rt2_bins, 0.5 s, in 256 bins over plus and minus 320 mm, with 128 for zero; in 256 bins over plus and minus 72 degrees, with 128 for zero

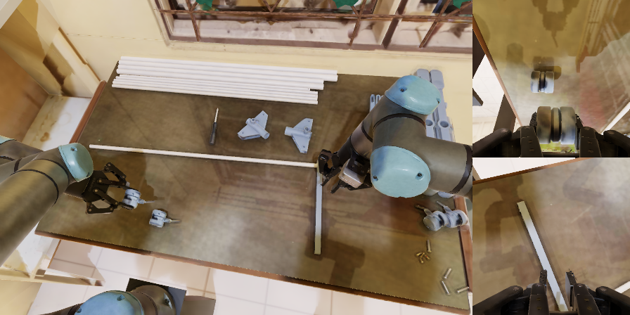R 387 -136 127, -16 24 -96, 35 92 17, 24. L 269 371 121, 1 -73 -68, 100 1 0, 39. Camera 102 -15 811, 42 17 -89, 19 -98 -9

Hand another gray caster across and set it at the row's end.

0 129 75 123 116 114 197 185 120 146 99 121 127 125 255
